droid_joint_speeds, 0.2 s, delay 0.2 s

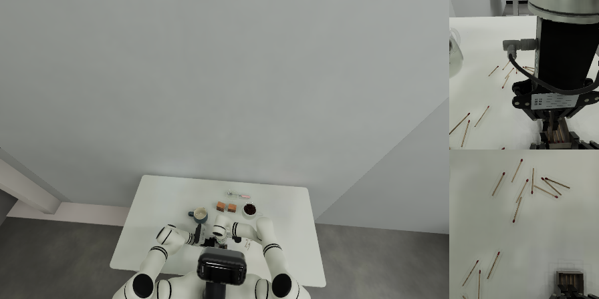R joints 70 116 -148 -63 60 75 168, 258 -44 24, -1 -7 -100, -100 4 0, 6. L joints -67 -122 -98 35 75 -68 158, 251 -17 16, -6 -78 -62, -100 8 1, 31. Camera -43 -13 1319, 62 -3 -79, -1 -100 3

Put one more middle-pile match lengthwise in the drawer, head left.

[0.08, -0.30, -0.16, -0.07, 0.29, -0.19, -2.00, 0.82, 0.00, 0.00, 0.00, 0.00, 0.00, 0.00, 0.00, 0.52]
